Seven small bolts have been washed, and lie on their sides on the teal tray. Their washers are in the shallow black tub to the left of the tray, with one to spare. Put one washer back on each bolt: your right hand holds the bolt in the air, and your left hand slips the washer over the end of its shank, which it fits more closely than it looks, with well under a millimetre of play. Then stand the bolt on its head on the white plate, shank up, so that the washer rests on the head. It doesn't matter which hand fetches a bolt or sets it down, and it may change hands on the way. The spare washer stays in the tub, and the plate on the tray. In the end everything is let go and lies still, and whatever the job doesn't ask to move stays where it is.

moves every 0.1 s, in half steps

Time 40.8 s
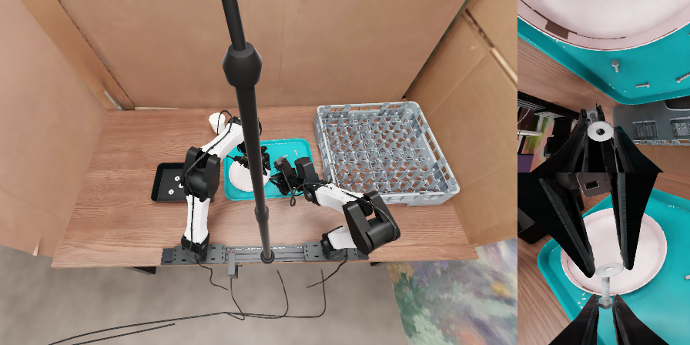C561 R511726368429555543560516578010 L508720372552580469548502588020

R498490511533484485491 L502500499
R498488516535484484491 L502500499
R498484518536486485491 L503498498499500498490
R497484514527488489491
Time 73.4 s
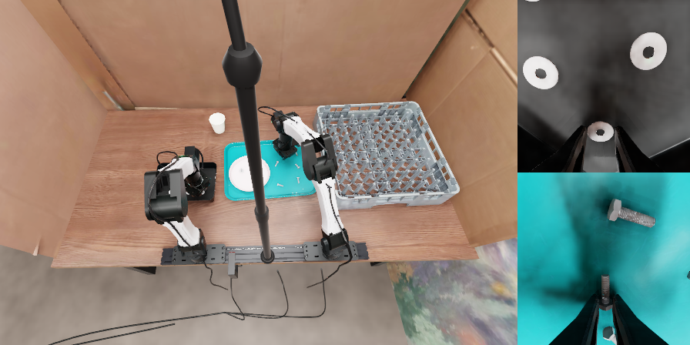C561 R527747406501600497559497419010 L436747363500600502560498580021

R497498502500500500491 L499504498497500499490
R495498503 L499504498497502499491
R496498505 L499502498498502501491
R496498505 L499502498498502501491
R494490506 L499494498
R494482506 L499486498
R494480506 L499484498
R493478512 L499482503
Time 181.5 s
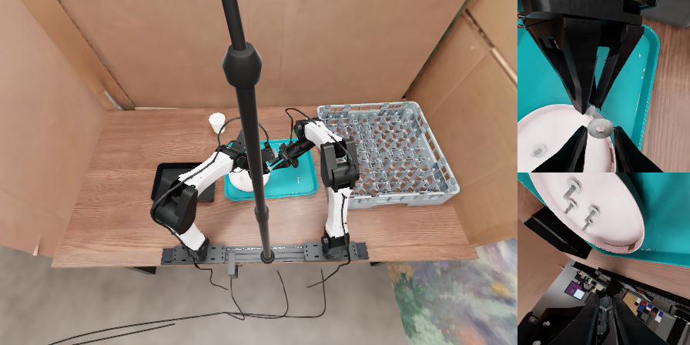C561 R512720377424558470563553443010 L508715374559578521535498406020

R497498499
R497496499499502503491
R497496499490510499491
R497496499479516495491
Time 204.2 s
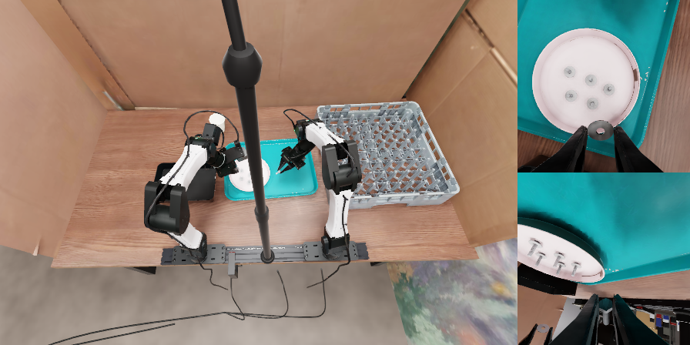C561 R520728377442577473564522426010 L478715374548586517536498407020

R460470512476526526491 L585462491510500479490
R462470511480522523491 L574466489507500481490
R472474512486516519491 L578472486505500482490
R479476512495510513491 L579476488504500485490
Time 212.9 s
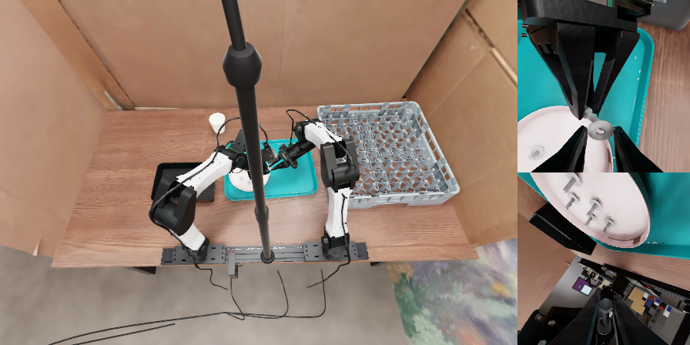C561 R511719376422554470559551437010 L508714372561577519533497406020

R499498498469520490491 L501496504
R500498500465524487491 L501496504
R498498501463524489491 L501496504
R498498501462526487491 L499498503
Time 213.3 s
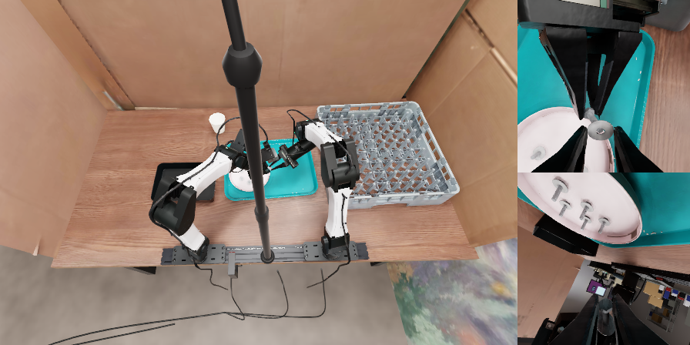C561 R511719376421554469555537425010 L508714373561576520533498406020

R498498501462526487491
R496498501461526485491
R496498498462524487491 L502502496
R497496495465522487491 L502502496
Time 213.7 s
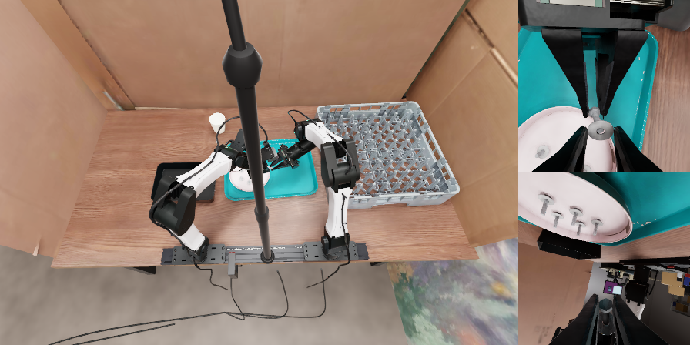C561 R511719376422554469547519414010 L508714374561577521534499406020

R499496491465520487491 L504500495
R499496488465518487491 L506500494
R499496488471514488491 L506500494499504498490
R498494487469516490491 L505500497
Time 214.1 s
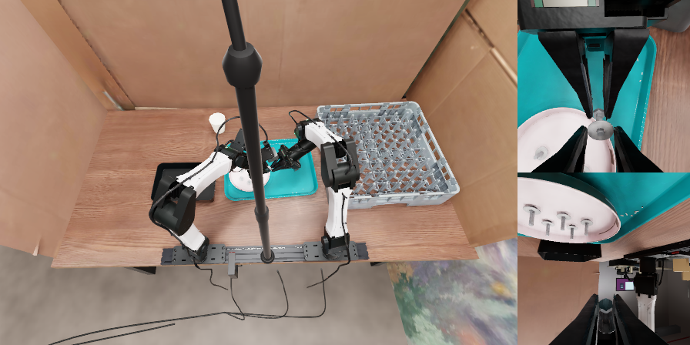C561 R511718374422553466541502409010 L508713373561576521534498406020

R497494485466516489491 L505500497501502497490
R498494487470514491491 L503500498
R497496492481508493491
R497500495489504495491
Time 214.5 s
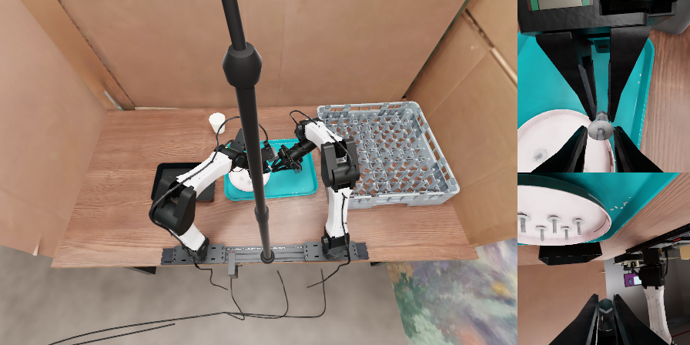C561 R511717373422552465535490407010 L509713373562575520533498406020

R497502495493502497491
R497502495494502499491
R497502495
R497502495
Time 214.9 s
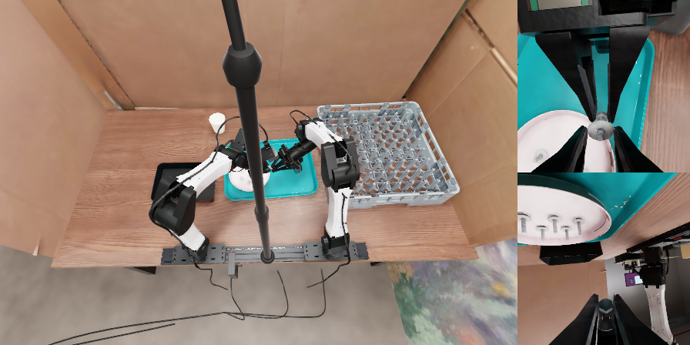C561 R511717374422551465535490407010 L509713374563575520533498406020

R496504493 L501504497
R496504493 L501504497
R496504493 L499504496
R497504492 L499504498
R497504492 L499504498
R498504494 L499504496
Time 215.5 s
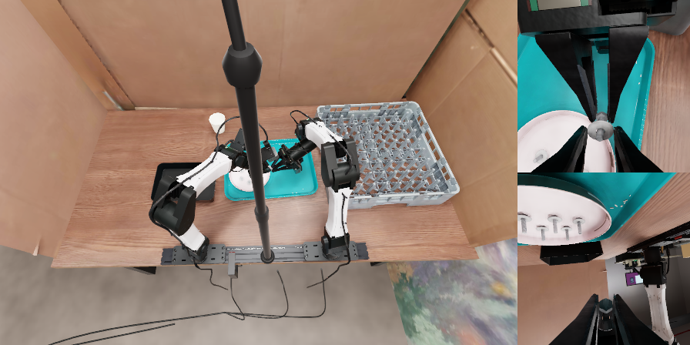C561 R511717374421551465534489407010 L509713374563575521533498406020

R498504494 L499504496
R498504494 L499504498498500501514
R497504492 L499504498498500501506
R497504492 L498504497
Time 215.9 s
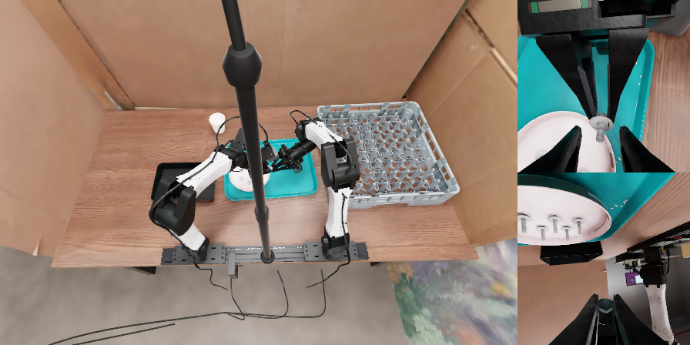C561 R511717374421551465534489407010 L509713374563575521533498406028

R498504494 L498506497
R498504494 L498506497
R497504492 L498506497
R497504492 L498506497
R498504494 L498506497
R498504494 L498506497
R498504494 L498508497
R497504492 L498506497
R497504492 L498506497
R498504494 L498506497
R499504496 L498506497
R499504496 L498506497
R499504496 L498506497
R498504494 L498506497
R498504494 L498506497
R499504496 L498506497
R499504496 L497506499
R499504496 L497506499
R499504496 L497506499
R499504496 L497504499
R499504496 L497504499
R499504496 L497504499
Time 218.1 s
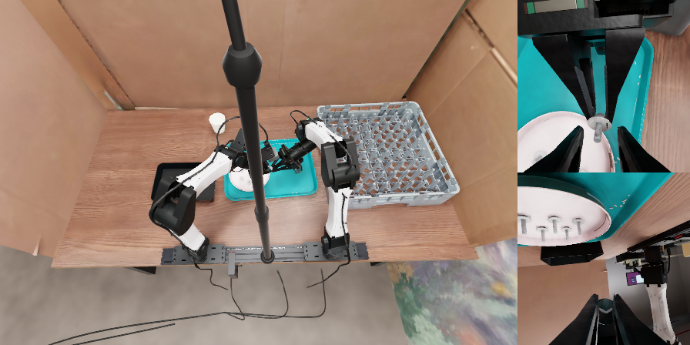C561 R511717374421551465534488407010 L509713373563575520532498405026

R499504496 L497504499
R499504496 L498504501
R499504496 L498504501
L498504501
L498504501
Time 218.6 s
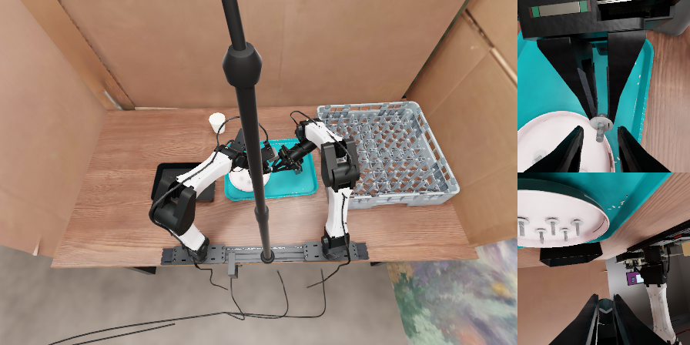C561 R511717373422551465534487407010 L509713373563575520533498405026

L498504501
L498504501
L498504501
L498504501
L498504501
L498504501
L498504501
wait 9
L500500500500500500474
L502498499500500500474
L502496499500500500493
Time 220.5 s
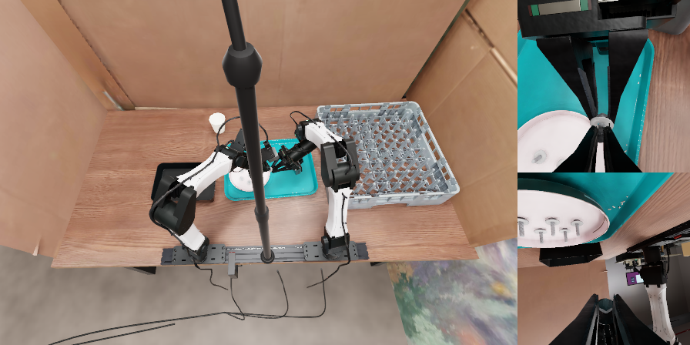C561 R511717373422551465534487407010 L509713373563575520533498405003

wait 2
L501496502
L501496502
hold
L501496502
L501496502
L501496502
L501496502
hold
L501496502
L501496502
R501498502500500500515 L501496502
R501498502500500500515 L501496502
R501498502500500500511 L501496502
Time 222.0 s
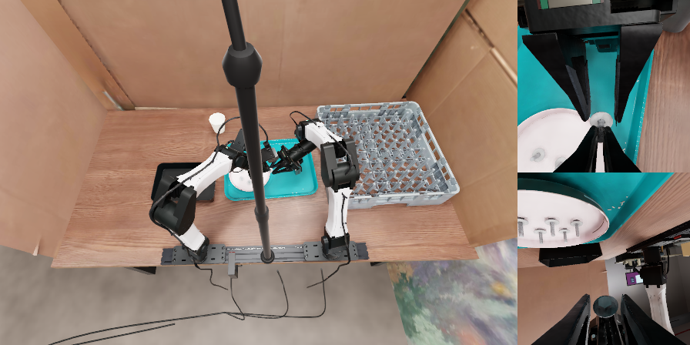C561 R511717373422551465534487407024 L509714373562576520533498406003

L505494504
L504494502
L504494502
R522492512502500499510 L494492506493492507498
R541486521503500498510 L485490510483484518498
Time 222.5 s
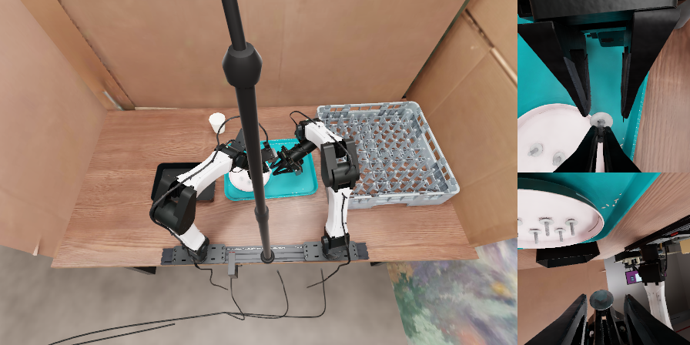C561 R512716372422550463534484407031 L507714372558579517535495406003

R552492542521492495505 L483500528481478525498
R561504558536484493500 L486512543483474528498
R551518555545474489500 L484528547482470531498
R542526549549470486500 L481534547484468533498
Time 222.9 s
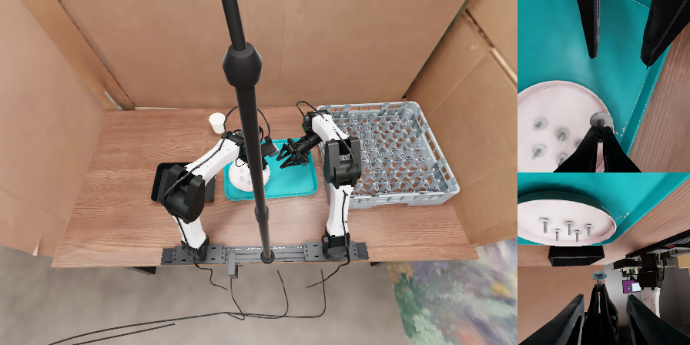C561 R519714379425558466539496408033 L504717377541590511547489413003

R536528543548468485500 L479530548485466532498
R535530544547466483500 L480528549486466533498
R535532549547466483500 L479532551489464534498
R535532549547464483500 L479538551490464536498
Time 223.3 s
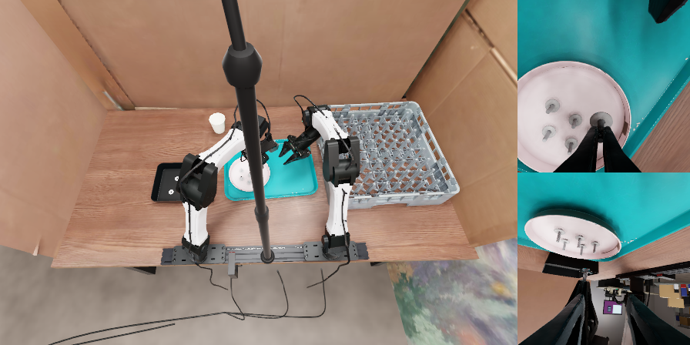C561 R523717384435569469552512416033 L500723383521598506563491423003

R534532547545462481500 L478550546492466534498
R533530545541464482500 L482556541496470529498
R527526537533470485500 L487548531498476523498
R525524534529472485500 L491540518500484514498
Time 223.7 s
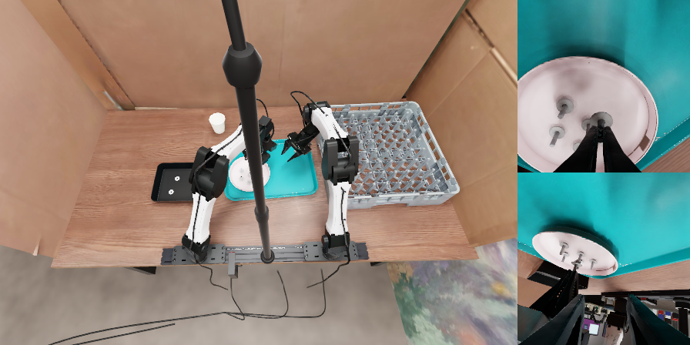C561 R526719389444578473565521427033 L498732388506600502573497432003

R522522533527474487500 L496534512504490507498
R521520534525476488500 L498532508505494504498
R518520531522478490500 L497536499
R513518527518482490500 L494534492
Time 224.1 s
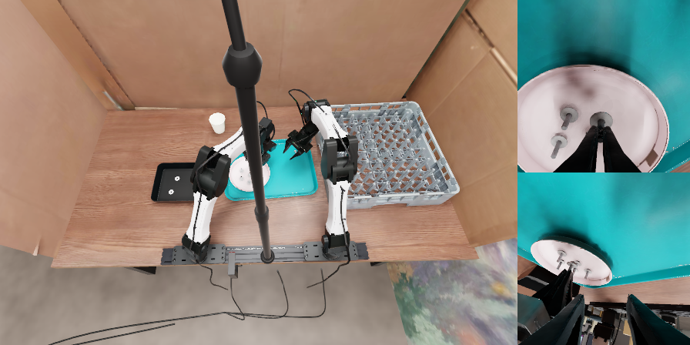C561 R529721392450583475572525436033 L498735390505600505575500434003

R512518525518482490500 L496534493
R513516527518482490500 L496532493
R512516528520480491500 L496534493
R510518529520478491500 L494534492
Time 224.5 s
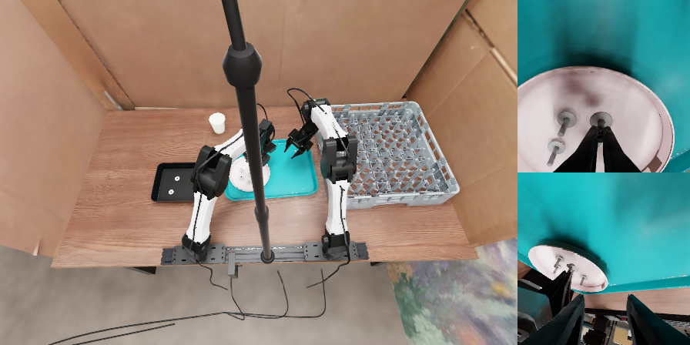C561 R530722394454586477577526442033 L498737390505600505575500434003

R512518528519478489500 L496534493
R508516523516482492500 L497528492
R503514519512486492500 L497524492
R500510514508490494500 L497520492
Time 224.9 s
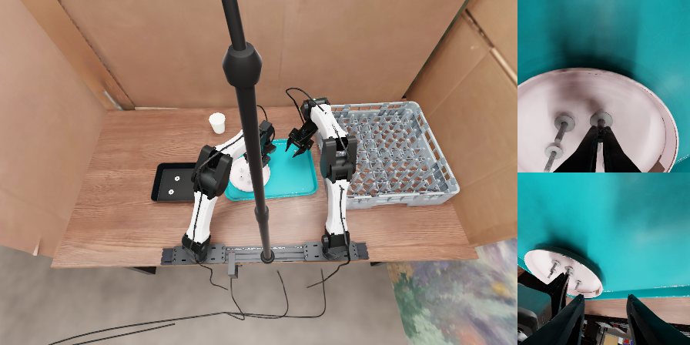C561 R532723396457588479581527447033 L498739390504600505575500434003

R499510513507492496500 L496520493
R499510513508494497500 L496518493
R499510513506494498500 L496518493
R499510510505494497500 L496518493
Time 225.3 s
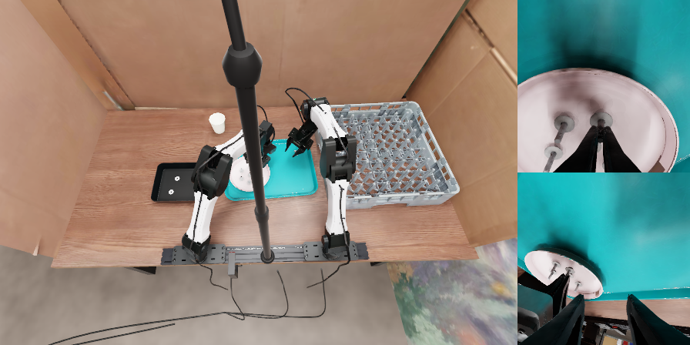C561 R532723396457588479581527448033 L498739390504600505575500434003

R499508510505494497500 L496518493
R499508510505494497500 L496518493
R499510510505494497500 L496518493
R499510510505494497500 L497516495
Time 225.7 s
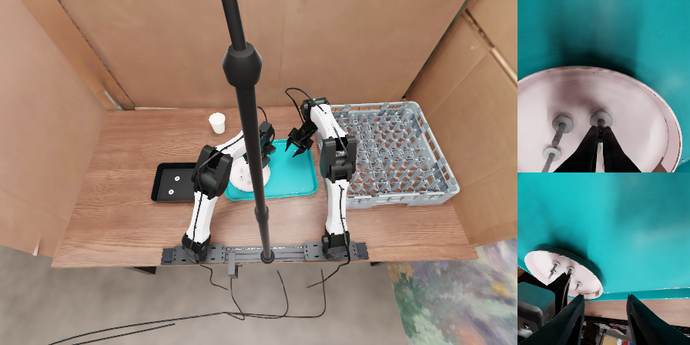C561 R532723396457588479581527448033 L497740389504600505575500434003

R499510510505494497500 L499510496
R499508510505494497500 L501504497
R499508510505494497500
R499508510505494497500
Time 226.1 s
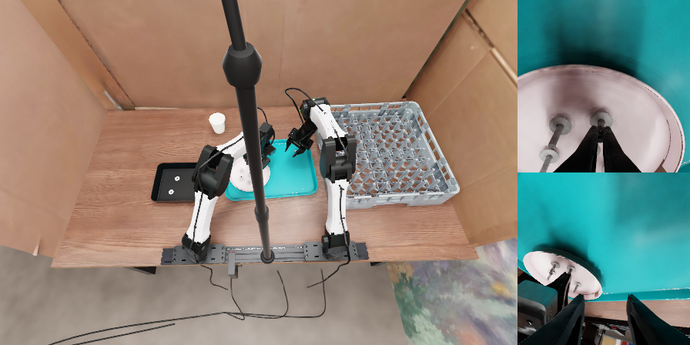C561 R532723396458588479581526448033 L497741389503600504576500434003

R499506510504494499500
R498506508504496499500
R498506508504496499500
R500504507
R500504507
R500506507
R500504507
R500506507
R500504507
R500504507
R500506507
R500506507 L500498500500500500520
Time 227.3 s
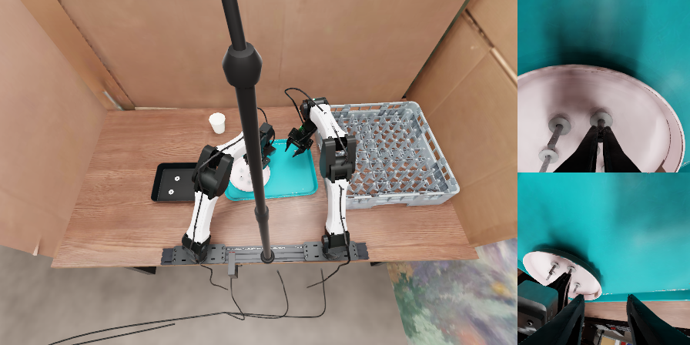C561 R532723396458588479582527449033 L497741389503600504576500435006

R500506507 L500498500500500500520
R506510520512484492500 L500476500500500500513
R512516533522472485500 L500456500
R520520540527462482500 L492428503502502499510
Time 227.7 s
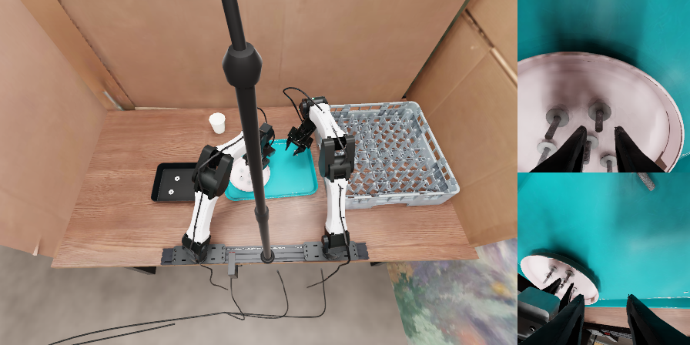C561 R533725399462591481586527456033 L496740387501600501576500435024

R522520540527458479500 L490404514507502496510
R518516531520468484500 L493414519508502494505
R519514528518470483500 L470426520512506492500
R518514531519468482500 L441436516512508492500
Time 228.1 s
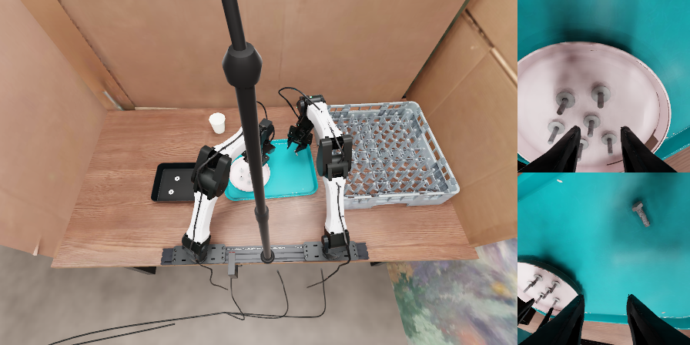C561 R535727404472595485593524473033 L494734387500600499575500434031

R517514529518470483500 L427444510510508493500
R517514529517468482500 L417456505507510496500
R520516533517466479500 L416468501507514496500
R518514531515468480500 L421472500505514497500
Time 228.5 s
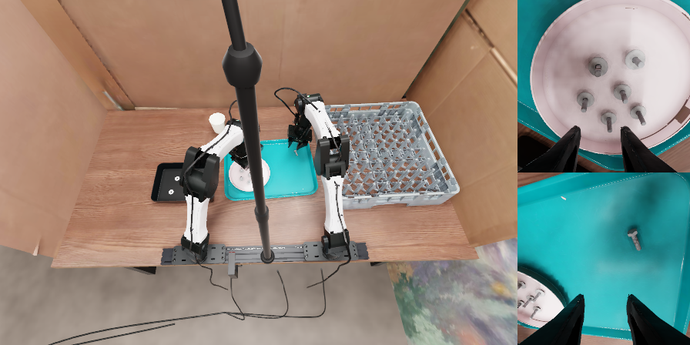C561 R537728408481598490598518489033 L481732386500600499573499432031

R520514530515466480500 L417470503507514496500
R520514533514464478500 L417470503507516496500
R518514531513466479500 L421470500507514496500
R519514528510466479500 L419470501508516497500
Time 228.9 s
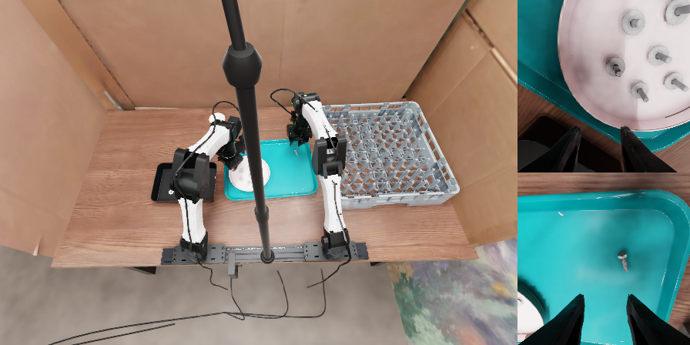C561 R539730413490599495599510506033 L468731385500600498570499429031

R521514527510466479500 L416472501508516497500
R521512527510468479500 L421472500508516497500
R516514516506476484500 L418474500508516497500
R511516509504486488500 L415474499508516497500
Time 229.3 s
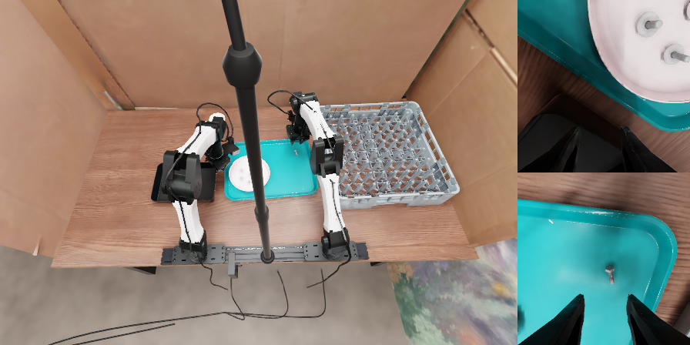C561 R542732416498600498598502519033 L455731384500600497567498426031

R507516503502492492500 L418474500508516497500
R506522501499496496500 L418474500508516497500
R504526495497496495500 L415474499509516499500
R504524495 L420476499509516499500
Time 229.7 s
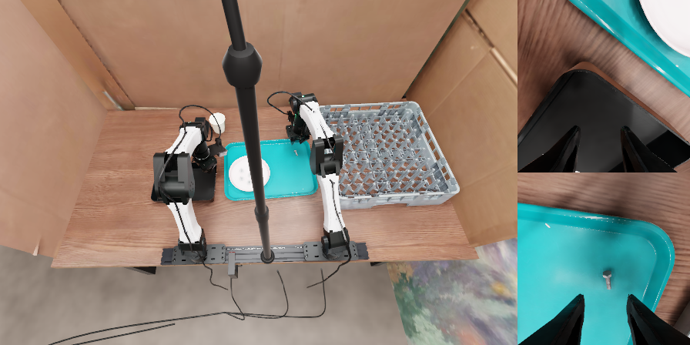C561 R542733417499600499598501521033 L442732383501600496564497423031

R504524495 L417476498509516499500
R503526493 L414476498507518500500
R503526493 L418476497507516500500
R504526492 L416476496507518500500
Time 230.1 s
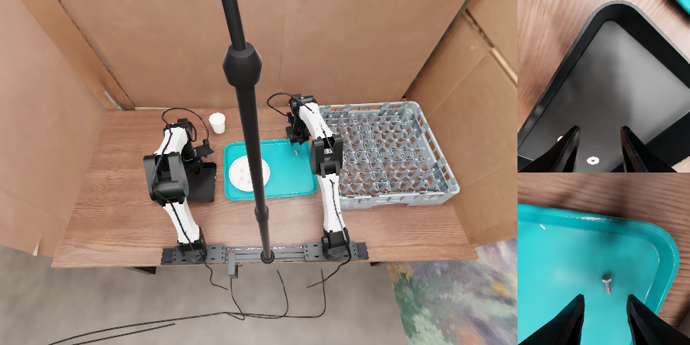C561 R542736417499600499598501521033 L429732382501600496561497421031

R503524493 L413478496507518500500
R504524492 L415478499506516501500
R503520493 L415486502506516501500
R503520493 L412494506506518501500
